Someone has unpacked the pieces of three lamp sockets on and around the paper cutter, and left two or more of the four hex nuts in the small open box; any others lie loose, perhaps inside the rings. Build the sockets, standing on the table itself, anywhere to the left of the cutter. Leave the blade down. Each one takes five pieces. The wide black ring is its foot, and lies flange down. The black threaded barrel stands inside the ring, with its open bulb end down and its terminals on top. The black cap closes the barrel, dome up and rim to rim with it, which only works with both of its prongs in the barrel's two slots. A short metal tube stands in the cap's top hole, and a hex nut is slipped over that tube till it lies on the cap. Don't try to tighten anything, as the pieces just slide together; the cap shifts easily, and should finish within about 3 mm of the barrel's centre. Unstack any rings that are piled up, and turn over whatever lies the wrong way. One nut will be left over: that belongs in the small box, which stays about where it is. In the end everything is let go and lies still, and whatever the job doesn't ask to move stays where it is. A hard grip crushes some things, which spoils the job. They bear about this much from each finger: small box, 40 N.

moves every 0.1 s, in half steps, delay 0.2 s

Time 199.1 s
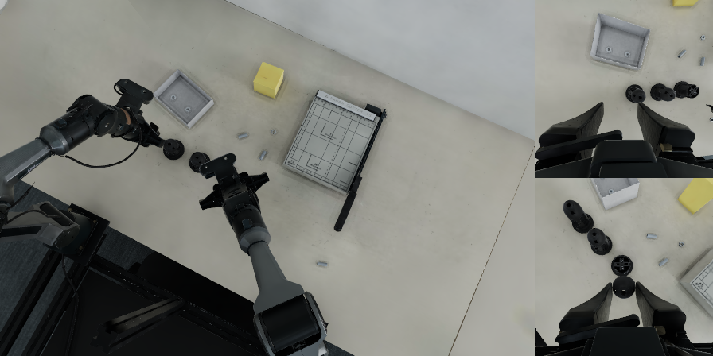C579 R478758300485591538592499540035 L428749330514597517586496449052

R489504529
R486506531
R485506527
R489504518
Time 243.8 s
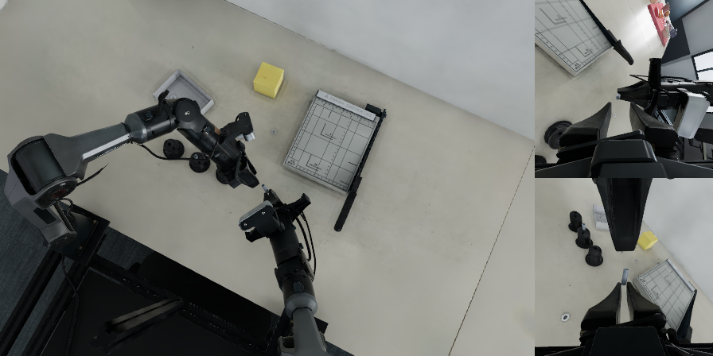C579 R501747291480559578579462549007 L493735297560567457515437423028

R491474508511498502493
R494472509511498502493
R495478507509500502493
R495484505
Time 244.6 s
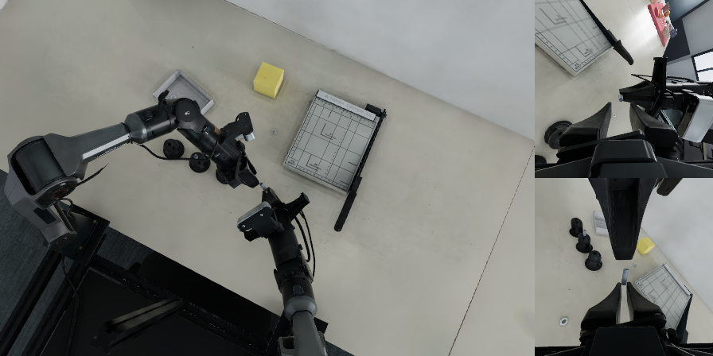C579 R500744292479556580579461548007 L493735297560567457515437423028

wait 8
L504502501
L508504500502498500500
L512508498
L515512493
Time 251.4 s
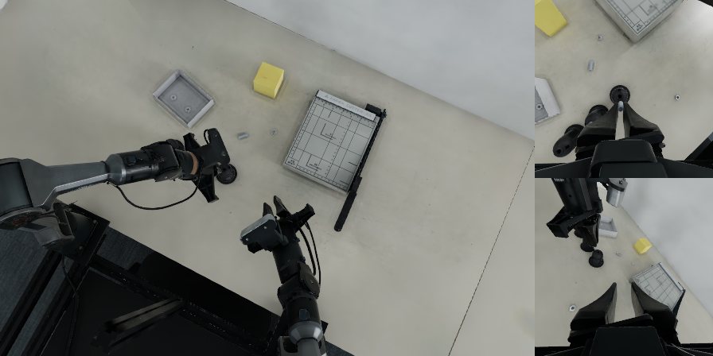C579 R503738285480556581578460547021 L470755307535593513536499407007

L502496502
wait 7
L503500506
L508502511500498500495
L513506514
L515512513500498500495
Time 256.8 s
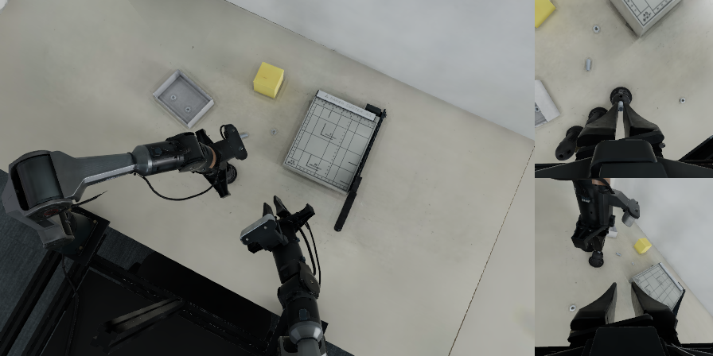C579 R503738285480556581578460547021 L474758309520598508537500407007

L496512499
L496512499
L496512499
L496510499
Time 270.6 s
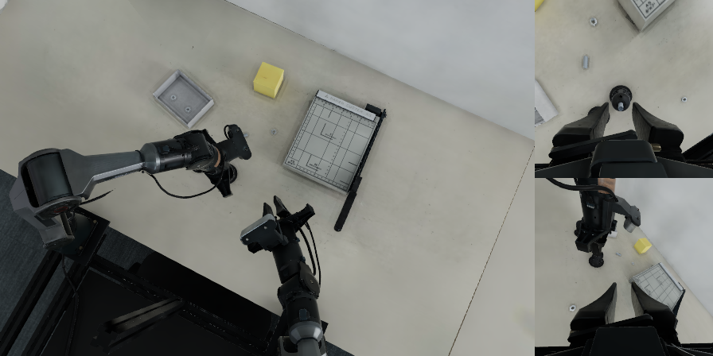C579 R503738285480556581578460547021 L474759309515599506537500407036

R508496529498500488500
R517490556495500476500
R518488560495500474500
R519492566492500471500 L496490499
R522496571490500467500 L491480496498500502500
R518498562490498471500 L491478496
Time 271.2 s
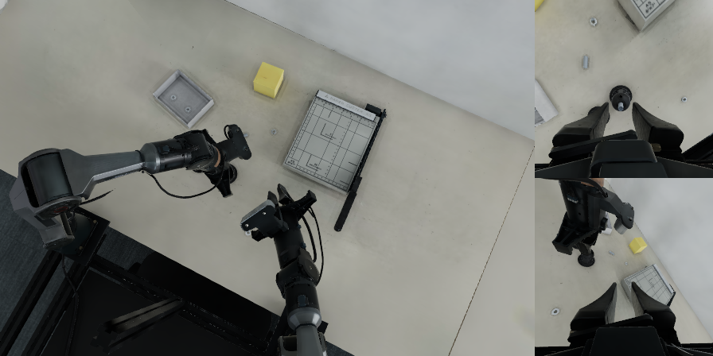C579 R506737294488559579573451548021 L474759309515599506537500407036

R521498565490498469500 L489458504500498500500
R522502571487496466500 L488442510502496498500
R518502560490496469500 L490446512
R516506560486494470500 L481448530503490493500
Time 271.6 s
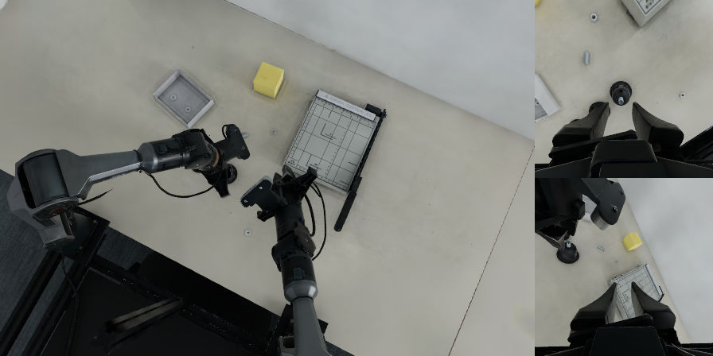C579 R510736305498565576564442551021 L472755309513599505538500407036

R516512564482496471500 L470450546504486489500
R512510553485494472500 L471458542504486489500
R504516542484494479500 L457466543504484491500
R499520537482492481500 L445474541502482491500
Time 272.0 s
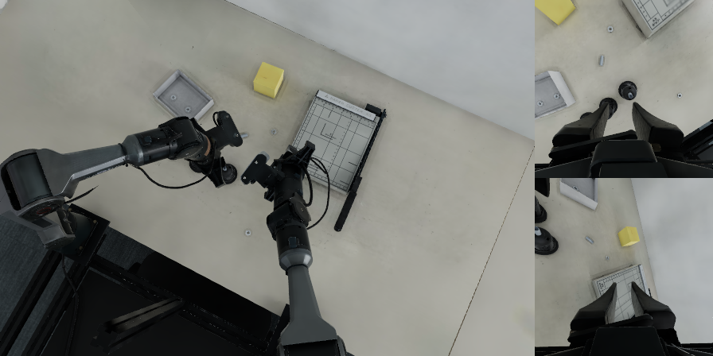C579 R513737315507570571552437557021 L469747315517598508544500410036

R497522539480490481500 L435476545502480491500
R495518529483492487500 L450480538502482491500
R491520526484490489500 L450480534504480491500
R487524527482488489500 L441482534504478491500
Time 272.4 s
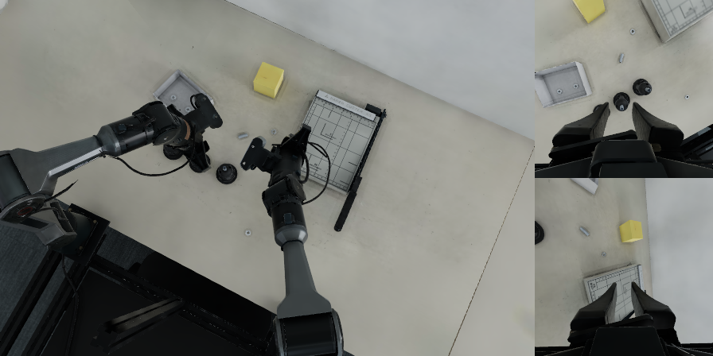C579 R514739321512575565543437565021 L459744322518598511553500415036

R485526529479486488500 L431482536504474491500
R486524523482488489500 L444484529504478491500
R478530525478482490500 L470490516503486493500
R471540530471476489500 L491494506503494493500
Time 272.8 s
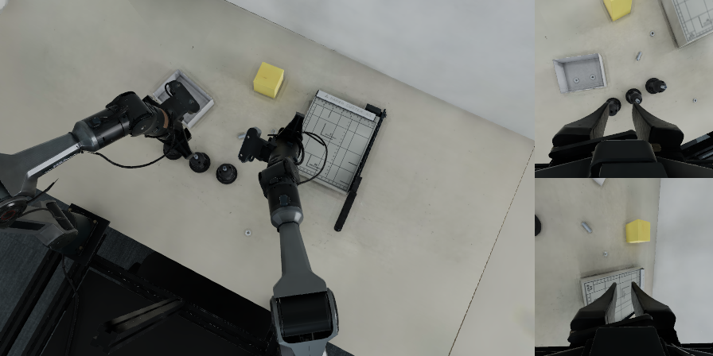C579 R512743326513581558534442574021 L448741328519597516563500423036

R461548532468468490500 L500496500
R454552527466466492500 L502496500
R449552520467464496500 L504496497
R446550514469462498500 L504496497
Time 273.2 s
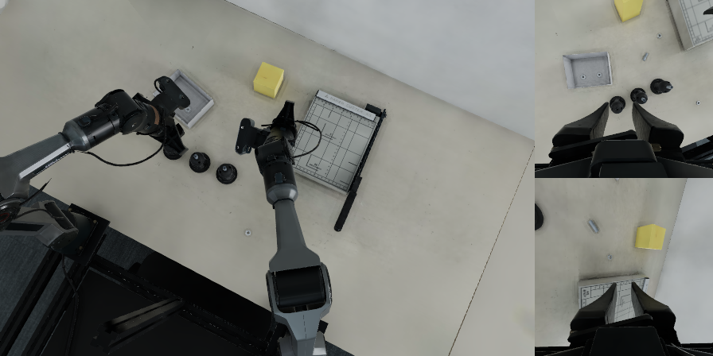C579 R509749331511588546520453586021 L447741329519597517565500424036

R443548511470460502500 L502496500
R442546507472458503500
R458532502480470504500
R461528499483472505500
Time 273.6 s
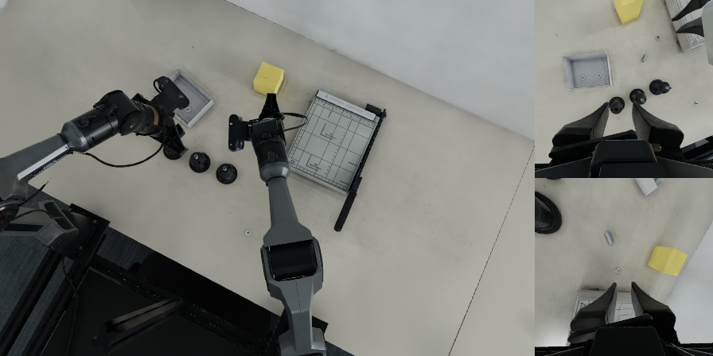C579 R500757334502595533500467595021 L448740328521596517565499424036

R461526499485474507500
R459526500485474507500
R469520498489480504500
R473516495491484504500
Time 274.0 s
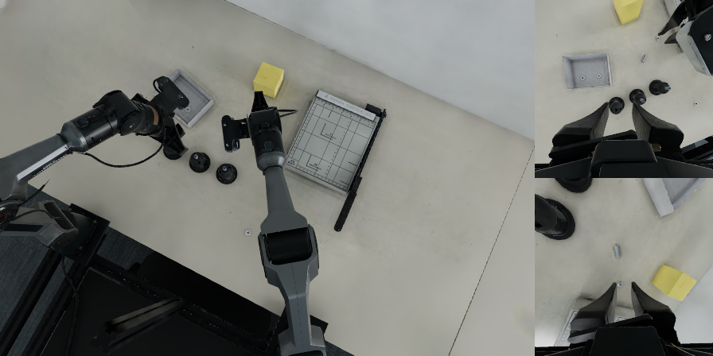C579 R495761335495597525488474596021 L448740329521596517565499424036

R475514495493484505500
R473514497493484505500
R473514497493484505500
R475514497493484505500
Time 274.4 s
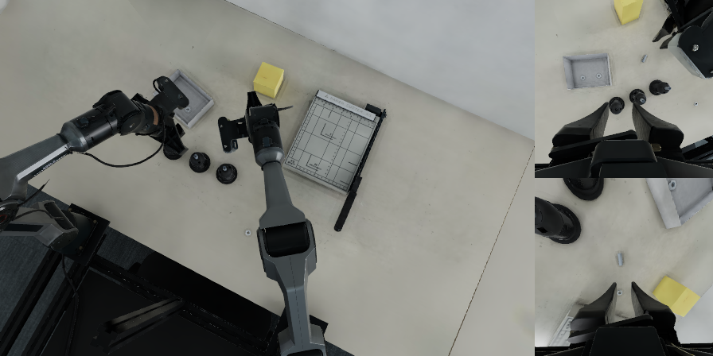C579 R492763335492597521480478595021 L448740329521596517565499424036

R475514495493484505500
R477510494493488503500
R483508495494492503500
R487504496496496503500
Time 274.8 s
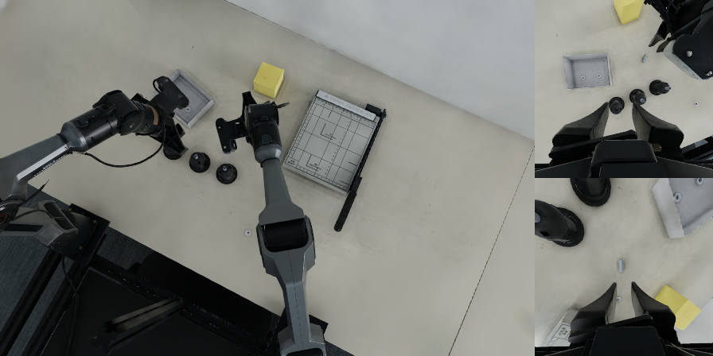C579 R490765335488598518474480594021 L448740329521596517565499424036

R489504496
R491504496
R491504496
R491504498
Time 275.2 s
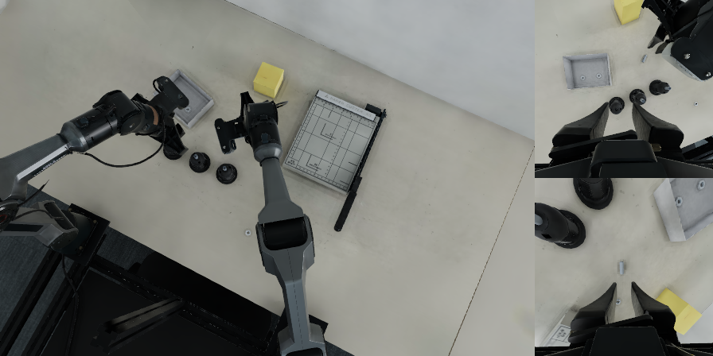C579 R489765334488598517474480594021 L448740329521596517565499424036

R493502497
hold
hold
hold
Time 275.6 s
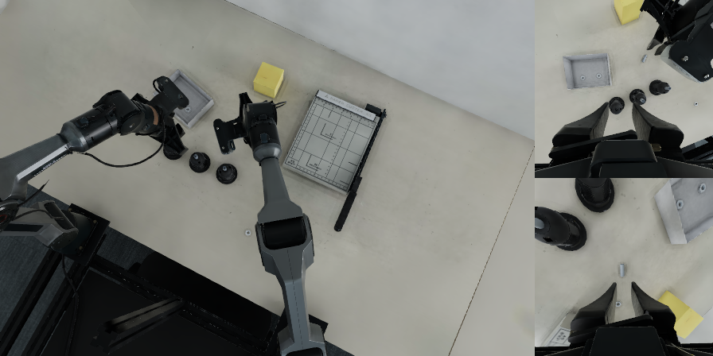C579 R488765334487598516473481594021 L447740329521596517565499424036

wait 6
R500512502498500498500
R498524502495500497500
R498534502493500497500
R498536500491500498500
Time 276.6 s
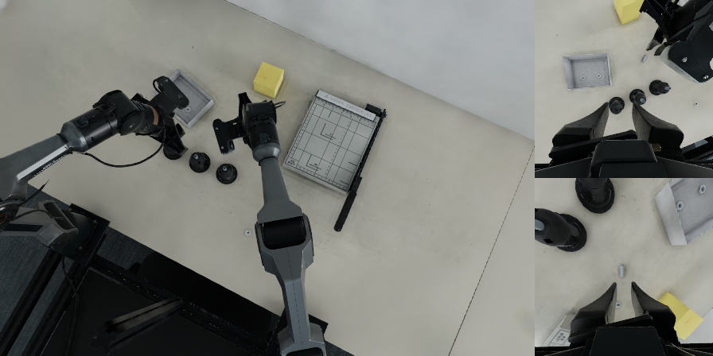C579 R488766334487598515473481594021 L448740329521596517565499424036

R498532500493500497500
R500520498
R500516500497500496500
R502516502495500497500
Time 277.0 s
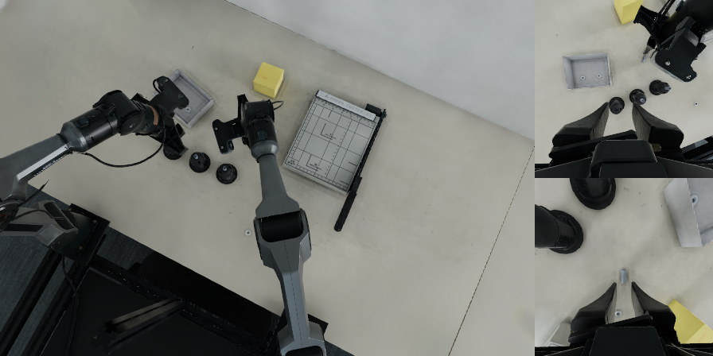C579 R487771334488599512472485595021 L448740329521596517565499424036

R502520502
R502520500
R502516502
R501512504
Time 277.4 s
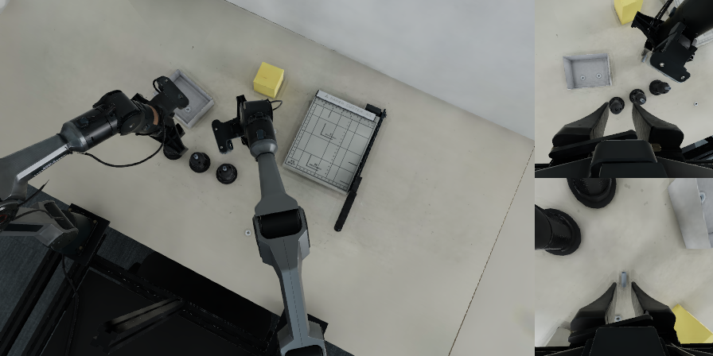C579 R487774334488599510471487595021 L448740329521596517565499424036

R501508504
R503506504
R504506501
R504506501
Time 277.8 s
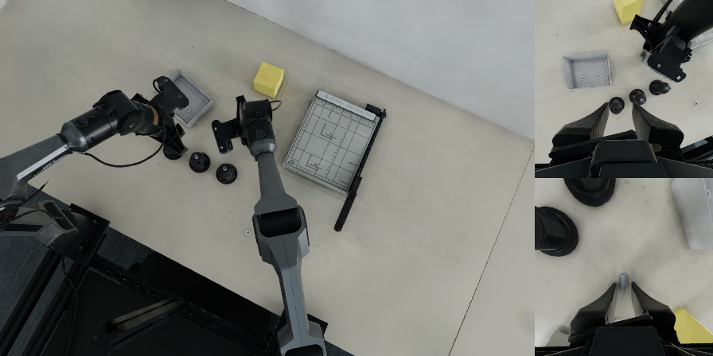C579 R487774335488599510471487595021 L448740329521596517565499424036

R504506499
R504506499
R504506499
R502506500
R502504500
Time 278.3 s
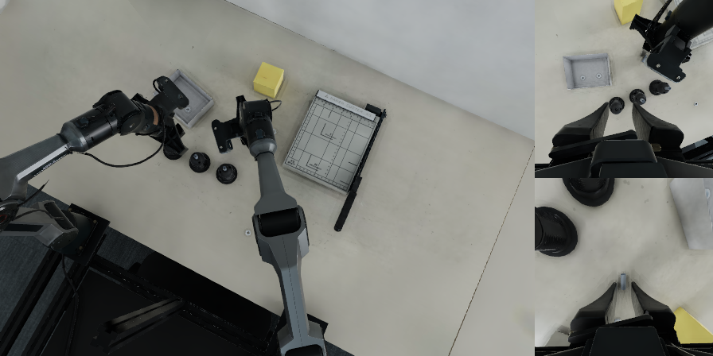C579 R487774335488599510472487595021 L448740329521596517565499424036

R502504500
R502504500
R502504500
R502504500
R502504500
R502504500
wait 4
R502502500498500500478
R502502500498500500478
